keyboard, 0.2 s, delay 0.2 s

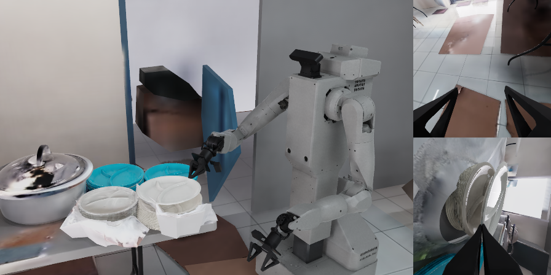R -69 784 1649, -51 48 -71, -28 -88 -39, 2. L 203 1077 1442, -63 62 -47, -50 15 86, 89. Base. Camera 922, 0 34 94, 100 0 0

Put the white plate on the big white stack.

R> d6 f19 s4 i2 l2 x2 L> x1
